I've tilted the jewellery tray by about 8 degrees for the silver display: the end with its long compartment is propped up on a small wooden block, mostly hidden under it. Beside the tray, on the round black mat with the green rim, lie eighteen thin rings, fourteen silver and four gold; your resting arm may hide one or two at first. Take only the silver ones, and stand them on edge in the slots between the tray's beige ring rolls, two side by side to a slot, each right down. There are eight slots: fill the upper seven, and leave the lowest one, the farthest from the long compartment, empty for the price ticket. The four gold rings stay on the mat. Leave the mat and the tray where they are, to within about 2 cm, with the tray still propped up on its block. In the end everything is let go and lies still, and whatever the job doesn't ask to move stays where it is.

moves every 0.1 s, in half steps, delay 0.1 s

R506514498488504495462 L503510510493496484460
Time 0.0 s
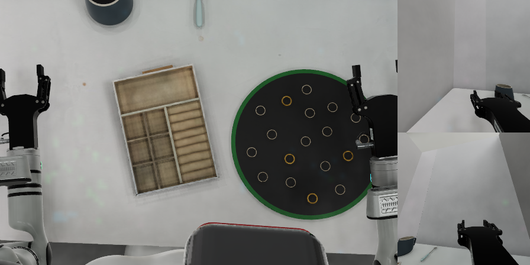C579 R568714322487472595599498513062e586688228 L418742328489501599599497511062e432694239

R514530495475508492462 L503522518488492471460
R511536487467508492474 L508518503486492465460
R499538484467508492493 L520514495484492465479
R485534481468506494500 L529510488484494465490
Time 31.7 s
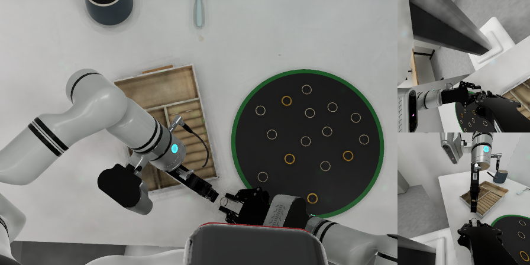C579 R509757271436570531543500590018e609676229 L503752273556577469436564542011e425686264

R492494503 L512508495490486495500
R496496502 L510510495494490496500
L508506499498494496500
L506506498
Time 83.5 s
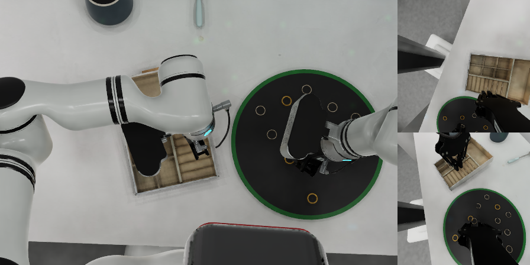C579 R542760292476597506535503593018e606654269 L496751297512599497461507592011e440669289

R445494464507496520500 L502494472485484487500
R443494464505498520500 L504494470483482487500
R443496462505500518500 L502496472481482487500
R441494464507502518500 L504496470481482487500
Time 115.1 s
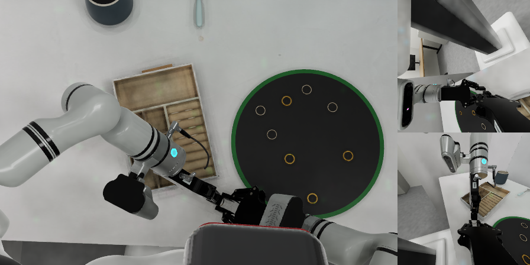C579 R507756271435570531543500590018e606678224 L506755271563572470435569531002e421683265

hold
hold
hold
R500498500500500500514
R500496500500500500506
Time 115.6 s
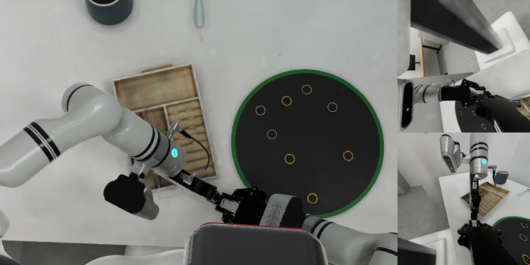C579 R508756271435570530543500590019e606678224 L507755271563572470435569532001e421683265

R522498507499502492500 L492496505506506506499
R547502513497502486500 L483494511513514511499
R558506524497500482500 L479490517517520513499
R558506532497500482500 L479492519517520513499
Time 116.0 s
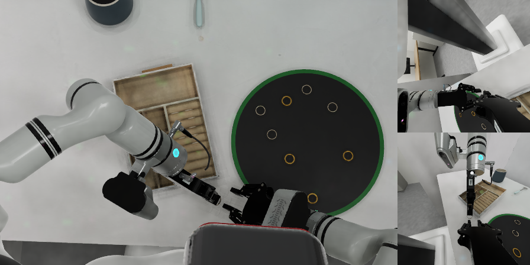C579 R513756273440574530543498590024e608676225 L505754272557576470434564539001e421682267

R555504538497500482500 L481492521517518513499
R555504538495500482500e520472561 L481492521517518513499
R553502541495502482500e518468567 L484492523517520511499
R555504542497500482500 L485494523517520511499
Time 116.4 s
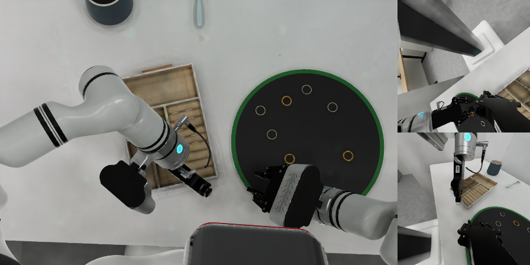C579 R524757281450582528544496590024e612672235 L501753276546584472435553554001e423678274

R553506541495500482500 L485494523517518513499
R555506544495502482500 L485492523517518513499
R553504545495502482500 L486492525517518513499
R555504544493502482500 L488494525517518513499
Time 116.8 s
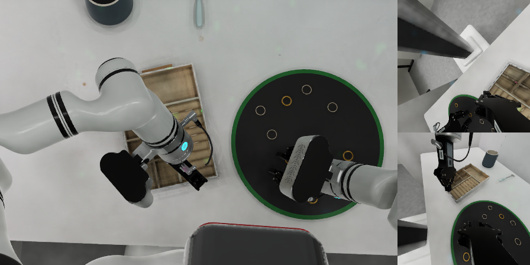C579 R534758290460588526543494590024e613665247 L498752280535591477438541567001e426675279

R553504547493500482500 L488494527517520511499
R551506547493502484500 L490494525517520511499
R551506547491502485500 L490496525517520513499
R553506545491502485500 L492496525517518513499
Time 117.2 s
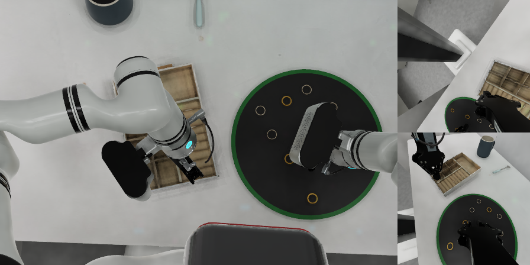C579 R544759299470593521543493590024e612659258 L495752285524596484445527579001e430671284

R551506547491502485500 L492496527517518511499
R549508543491502485500 L492496525517520511499
R541506537491504485500 L492498525517520513499e527496510
R530506528489502487500 L494498524517520513499e529498508
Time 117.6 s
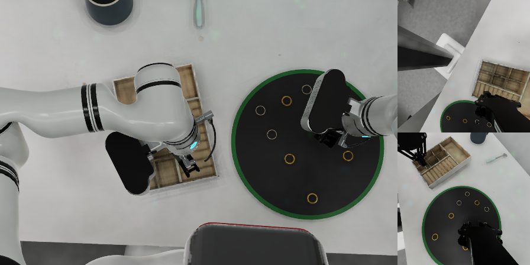C579 R555760309482597515543494590024e607654267 L492751290514599493454513588001e434669288

R524506522489500487500 L493502522515520511499
R519506521487502487500 L494502524515518511499
R513506515487502487500 L495506522517518513499
R511504511489502487500 L497508518517518513499
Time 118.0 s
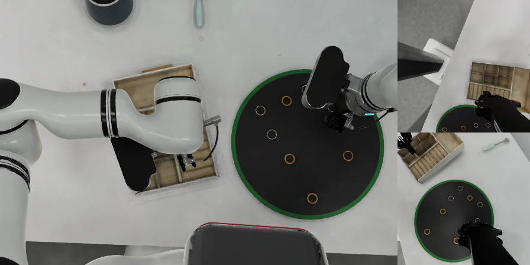C579 R560761314492599508543497590024e600653273 L490752294504600503465499594001e439668289

R509506507489500489500 L501508512513516509499
R506506506489500491500 L501510510513514507499
R504506504494502494500 L500510506508510505499
R502508504496502496500 L504510502504506504499
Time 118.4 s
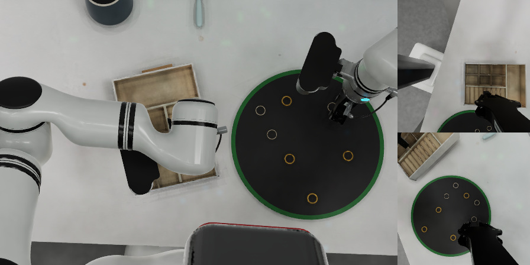C579 R562762316499600501543499590024e592653278 L489755297498599512475488596001e444669290

R504506502 L502506504
R498508500 L504508502
R498512498 L502510502
R498510498 L502508500
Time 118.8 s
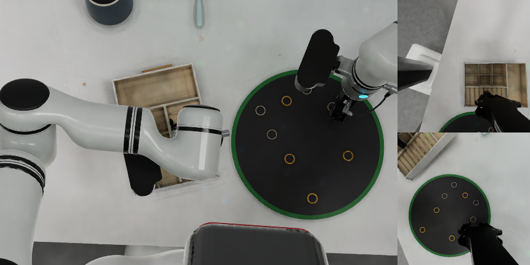C579 R563764317501600500544500590024e589654279 L490756297497599513477486596001e445669289

R498504496
hold
hold
hold
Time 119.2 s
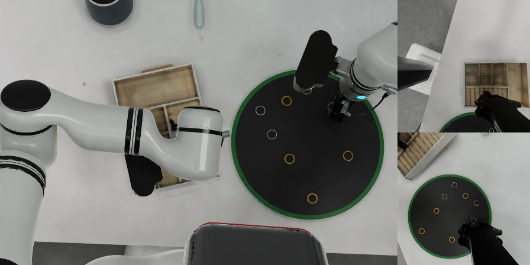C579 R563765316501600500543500590024e588655279 L490757297497599513477486596001e445670289

hold
R502502498
R504504500 L500502502
R502506500 L500504502
R500506498 L498504500
R498506498 L500504500
R500506500 L500504500
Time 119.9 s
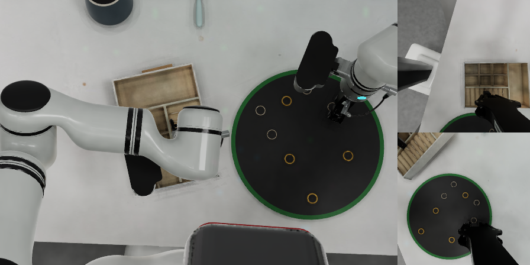C579 R563766316501600500544500590024e588655278 L490758297497599513477486596001e445670289

R500506498 L500506500
R498506498 L500506500
R498504498
hold
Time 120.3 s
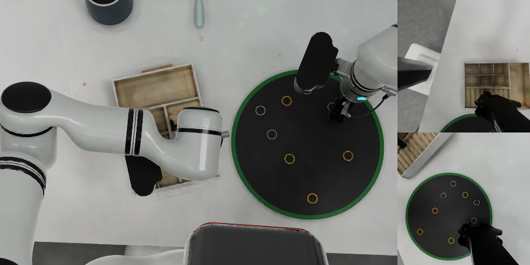C579 R563766316501600500544500590024e587656278 L490759297497599513477486596001e445670289

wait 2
R498502500500498500495 L500506502500502500506
R498502500500498500495 L500510502
R500504498500500500492 L498512502
R500504498500500500492 L500512502
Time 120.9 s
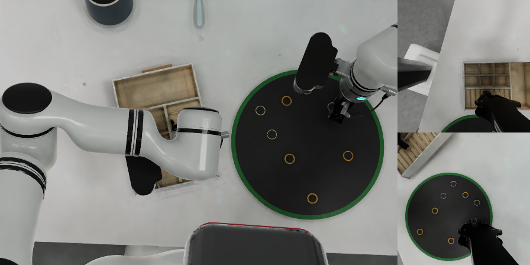C579 R563767317501600500543500590019e587656278 L490760298497599513478486597001e445671288

R500502498500500500494 L500506500
R500502498500500500495
R500502498500500500495
R500502500500500500506
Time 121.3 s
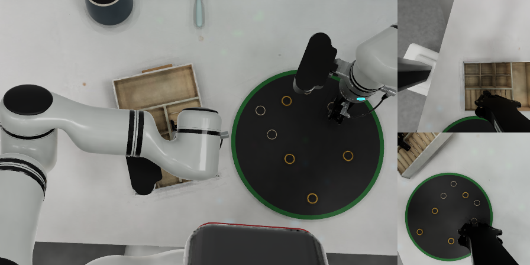C579 R563767316501600500543500590018e588656278 L490761298497599513478486597001e445671288

R500490500500498506500 L500496500500500500514
R500478498501496512500 L500492498500500500509
R485472485503496516500 L500474496496492494505
R466474468505494518500 L502458496489486489500
R453480457503494518500 L496464496487484489500
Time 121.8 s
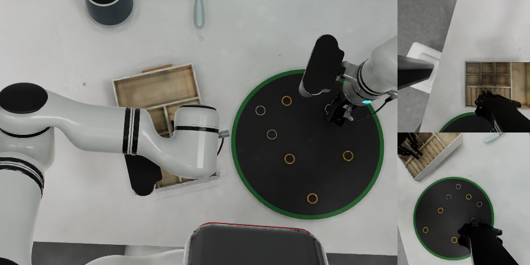C579 R559763313492600501540503591018e594654276 L491758297500599511475490596011e444670289

R455486459503496516500 L496474494485486489500
R453490459505496518500 L499480488485486487500
R451492457505494518500 L503484486485484487500
R453494455503496516500 L505488482485484487500
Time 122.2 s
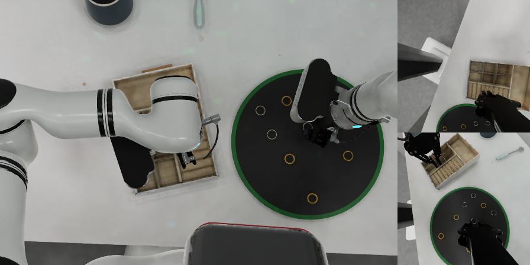C579 R548761304479598503536505593018e602655271 L491752295509600501464502593010e437668289

R451494455503498516500 L507490482485484487500
R451496455505498516500e522524462 L507492480485486487500
R451496455505498516500e519528459 L507494478485486487500
R447496453505500518500 L509494477483484489500
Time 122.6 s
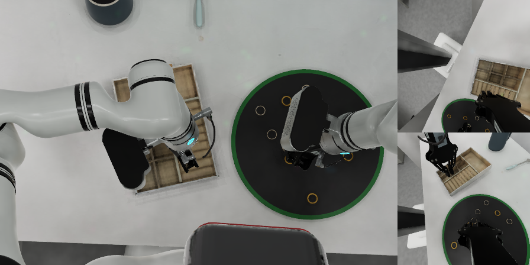C579 R538760295467594505534507594018e606659264 L493750291519598492456516588010e432669287

R445494456507502518500 L509496477483484489500
R447496453507502516500 L511498479485484489500
R445496454507500516500 L509498477485484489500
R447496455507502516500 L511498477483484489500
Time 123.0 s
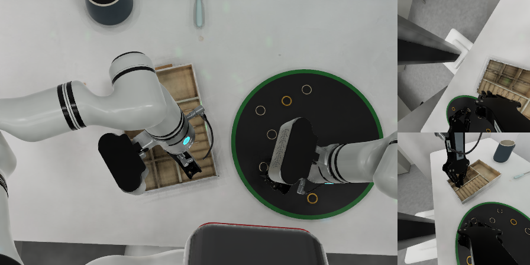C579 R527759285457590510534507594018e608665255 L495749286528595484448529580010e428671283

R449494459507504518500 L509500477483484489500
R456496465509504517500 L511500479485482489500e484522471
R462496470509506515500 L509500479483482489500
R470496476509506513500 L510502475483484489500
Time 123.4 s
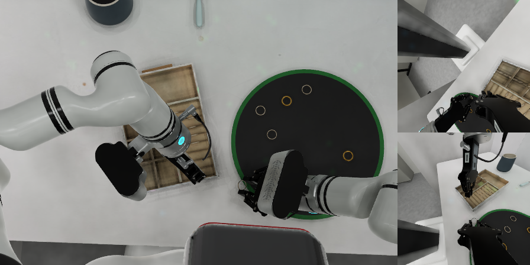C579 R517758278447583516536505593018e608672244 L497749282538590477442542570010e424674279

R473496482509506515500 L513502477483482489500
R481498485511506515500 L515504477483482491500
R485498487511508513500 L513504479483482491500
R489500491509508511500 L517504479483482489500
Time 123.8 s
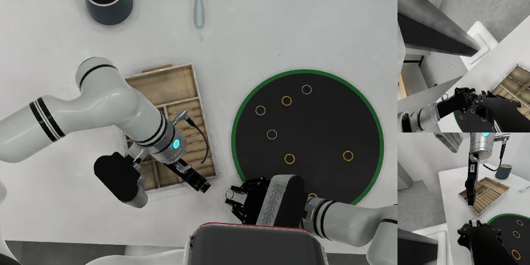C579 R512757274439575524540502592018e608676232 L500750277547584473438553557010e422678273

R487498493509506509500 L515508481485482491500
R491500493506504506500 L515508483485482491500
R489498491 L515506487483482489500
R490498495502500502500 L513508489485484491500
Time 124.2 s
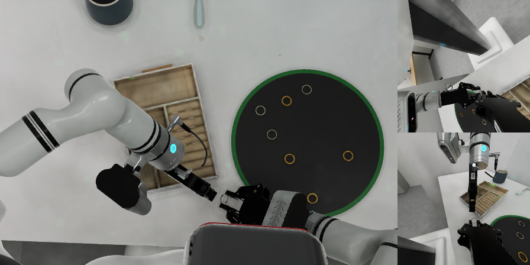C579 R509757272436570530543501590018e607677223 L503751274556577470435563543010e421681268

R488496495 L511508491487486493500
R494498496 L512508493492490495500
L510508497496492496500
L508504497
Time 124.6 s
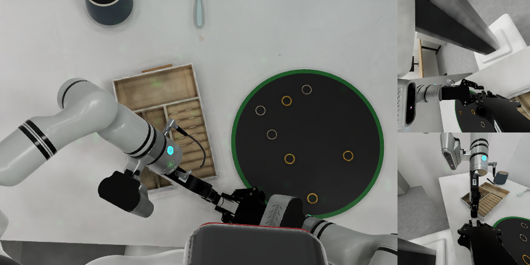C579 R507756271435569531543500590018e605678221 L505753272562573470435569533010e421683264

L506506496
L508508497
L506506498
hold
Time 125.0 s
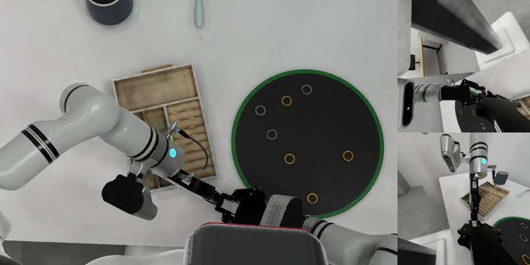C579 R507756271435570531543500590018e605678221 L506755271563572470435569531010e421684263

hold
hold
hold
L500500500500500500489
L502500500498500500489
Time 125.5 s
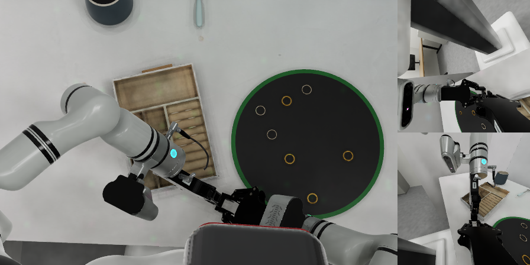C579 R507756271435570531543500590018e605678221 L506755271563572470435569532007e422684263

hold
hold
hold
hold
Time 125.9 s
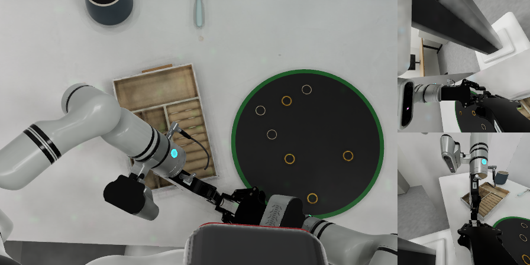C579 R507756271435570531543500590018e605678221 L506755271563572470435570531001e422684263

R500500500500500500514
R500498500500500500506 L500498500
R521500511494504494500 L492496505506508506499
R544502521489506489500 L487494509515514511499
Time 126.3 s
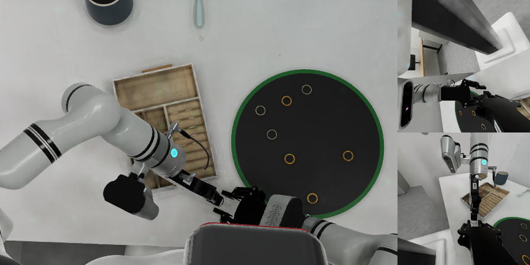C579 R509756272436571530544501590025e606678223 L506754272561573470435568533001e422684265

R550504535489506487500 L483494513517518513499
R545504539487506487500 L483494515517518513499
R541502545487506487500 L483494517517518513499
R539502547487506487500e511478575 L485494517515518513499
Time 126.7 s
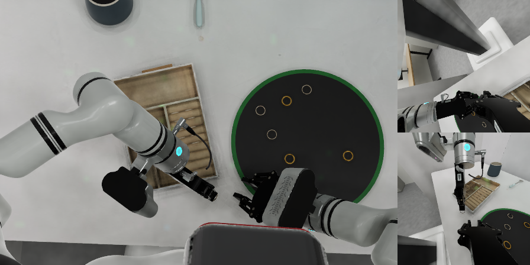C579 R517757278444578527548504587024e608675230 L503753274552581471434559547001e423681269

R539504547487506485500e507474578 L487496519515518513499
R542506551489504485500 L489494521517518511499
R540504551489506487500 L489494521517518513499
R542504551489508485500 L489496521517518513499
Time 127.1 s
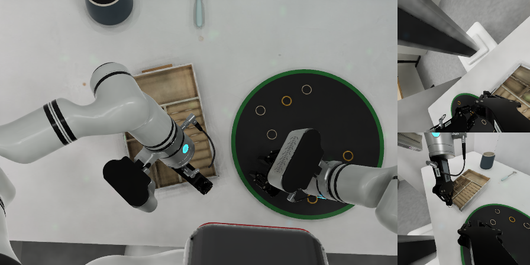C579 R525757288453585522553507585024e609671244 L501752277541588475436547561001e425678276

R538504552489508485500 L493496520517518513499
R536504552489506487500 L493496520515518513499
R538504552489508487500 L497494520515518511499
R538504552489508485500 L495496520517518511499
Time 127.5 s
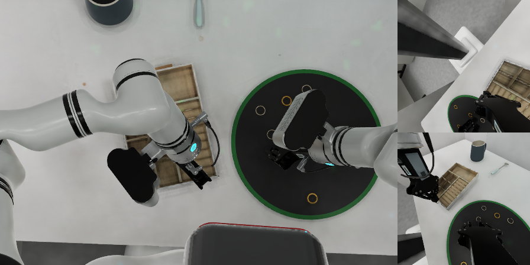C579 R533758299463591517558508581024e607666256 L499752282529594480441534574001e430675282

R536504552491508485500 L497498520517518513499
R530504552491508487500 L497498522517518513499
R529506550489508487500 L499498522515518511499
R529506550489510487500 L497500522515518511499
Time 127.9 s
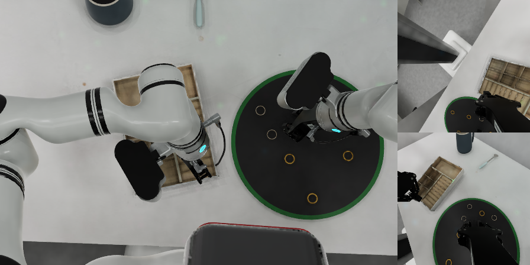C579 R541760310474596513564507577024e601662266 L498751286519598488449520584001e436672286

R523506543491510487500 L497500522517518513499e535498508
R518506535491510487500 L499502520517518513499e534500506
R512504527491508487500 L501504518515518511499
R512504523491510487500 L501506520515518511499
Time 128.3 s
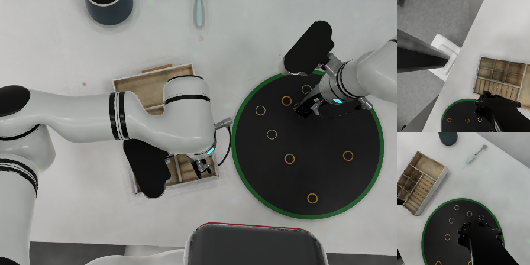C579 R547761319485598508570505571024e592660273 L497752290509600498459506591001e442671288

R507504516491510487500 L499508520515518513499
R505504514491510485500 L501510516517520513499
R501504510491508489500 L503512510515516511499
R499504508493506490500 L504512506511512507499
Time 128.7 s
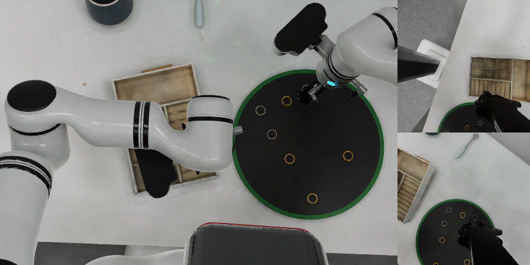C579 R550762323495600503575501566024e582658279 L496754294500600508472492596001e449670289

R498504502496504494500 L502506504506508504499
R494504502 L502508502504504502499
R500508504498502498500 L502512500504504502499
R500506504 L502508498e510492505
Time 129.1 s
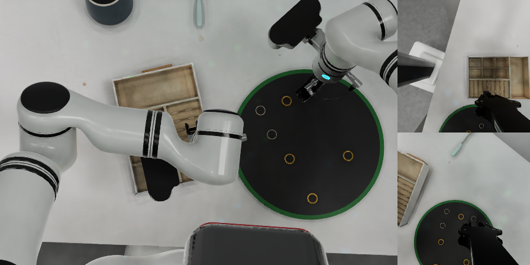C579 R551763324499600501577500564024e575658280 L496756295497599513477487596001e451670289

R494506498 L502508498e509490507
R496510498 L502510504
R496508498 L500508502
R494504498
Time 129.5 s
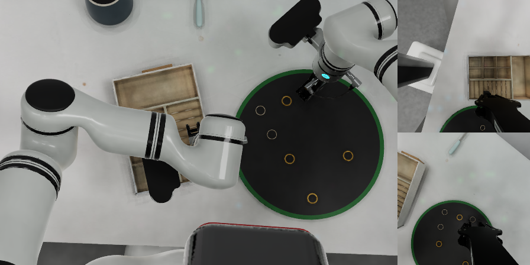C579 R551765325500600500577500563024e572658280 L496757295497599514478486596001e452669289

R494500500
R496500498
R496500498
hold
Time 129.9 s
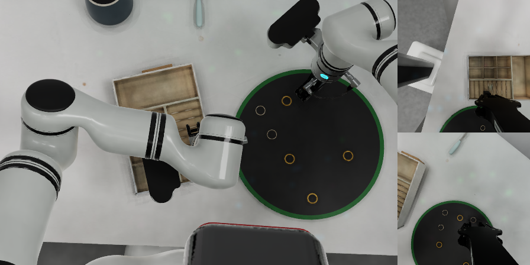C579 R551765325500600500577500564024e571658280 L497758295497599514478486596001e452669289

hold
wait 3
R498502498 L500502500
R498504500 L500504500
R500506500e484500501 L498506500
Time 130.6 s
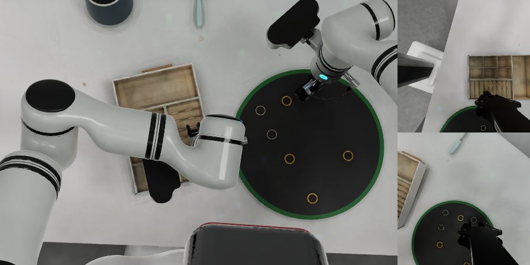C579 R551765324500600500577500563024e571658280 L497758295498599514478486596001e452669289

R498504502 L498506500
R498504500 L500504502e506490506
R498504502 L500504502e509488507
R498506500e484502499 L500504502
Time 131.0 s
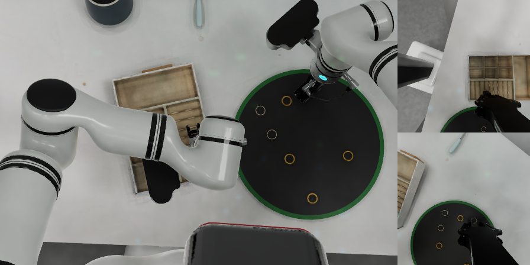C579 R551766324500600500577500563024e570658280 L496759295497599514478486597001e452669290

R498502500 L500504502
L500504502
Re490500501 L500504502
Re490500501 L500504502
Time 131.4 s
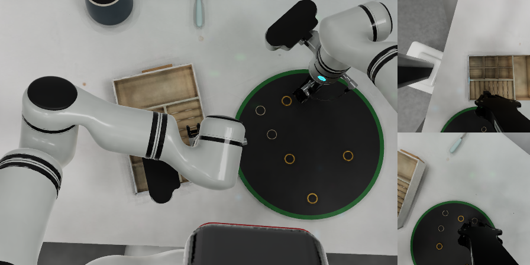C579 R550766324500600500577500564024e569659280 L496759295497599514478486597001e453668290

Re490500501 L500504502
Re488500501 L500504502
Re488500501 L500504502
Re488500501 L500504502
Re488500501 L500504502
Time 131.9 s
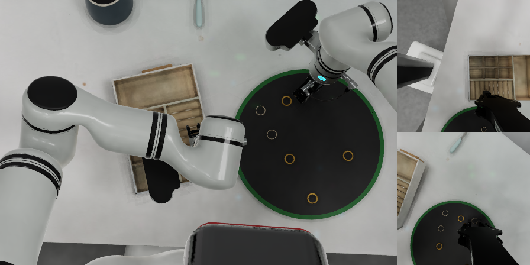C579 R550767324500600500577500564023e569659280 L496759295497599514478486597001e453668290

Re488500501 L500504502
Re488500501 L500504502
Re488500501 L500504502
Re488498501 L500504502
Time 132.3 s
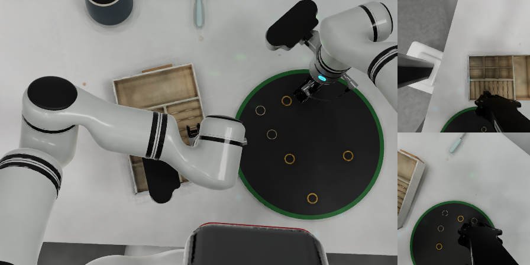C579 R550767324500600500577500564023e569659280 L496759295497599514478486597001e453668290

Re488498501 L500498502
Re488500501 L500494500
Re486500501 L500494502
Re486500501 L500496502
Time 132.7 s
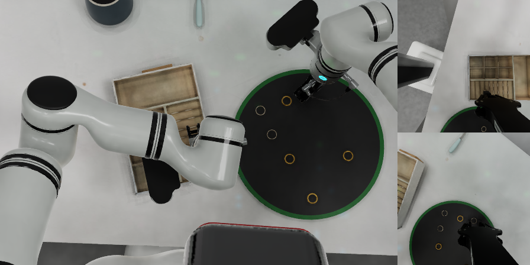C579 R551767325500600501577500564023e569659280 L497758294498599514478486597001e453668290

Re486500501 L498500504
Re486500501 L498502502
Re486500501 L498504502e506490506
Re488500501 L500504502e508490505
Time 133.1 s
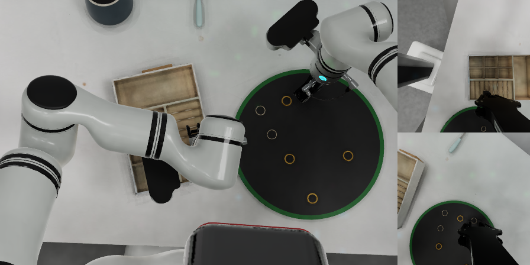C579 R550767324500600500577500563023e569659280 L497759295498599514478486597001e453668290

Re488500501 L500504504
Re488498501 L500506504
Re488498501 L500506504
Re488500501 L500506504
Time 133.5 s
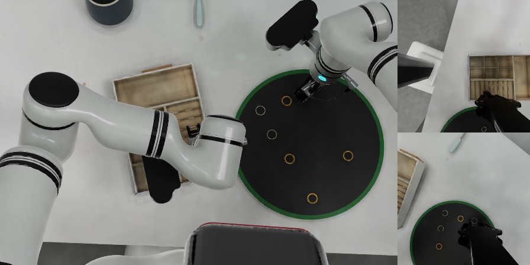C579 R550767324500600500577500564023e569659280 L497759295497599514478486597001e453667291

Re488500501 L500504504
Re488500501 L500504504
Re488500501 L500504504
Re488500501 L500504504
Re488498501 L500504504
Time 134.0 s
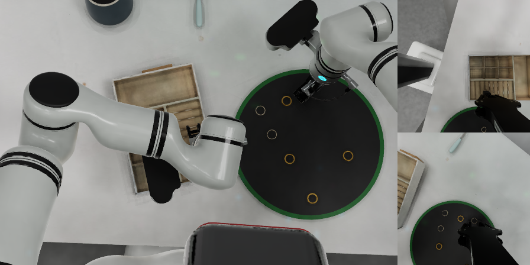C579 R550767324500600500577500564023e569659280 L497759295497599514478486597001e453667291

Re488498501 L500504504
Re488500501 L500504504
Re488500501 L500504504
Re488500501 L500504504
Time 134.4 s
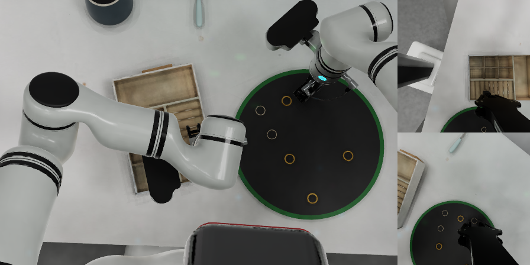C579 R550767324500600500577500564023e569659280 L497759295497599514478486597001e453667291

Re488500501 L500504504
Re488500501 L500504504
Re488500501 L500500502
Re488498501 L500494500
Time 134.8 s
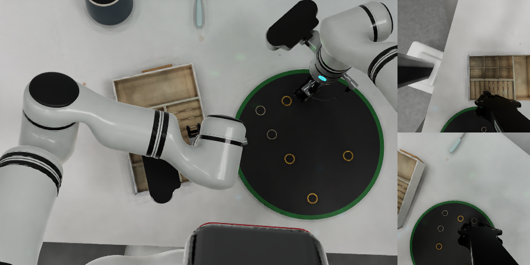C579 R550767324500600500577500563023e569659280 L497759295497599514478486597001e453667291

Re488498501 L500494502
Re488500501 L498496504
Re488500501 L498500504
Re488500501
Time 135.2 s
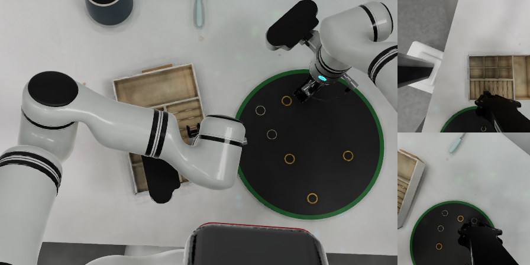C579 R550767324500600500577500564023e569659280 L497758295498599514478486597001e453667291

Re488500501 L500504502
Re488500501 L500504502
Re488498501 L500504502e508492505
Re488498501 L500504502e506490506
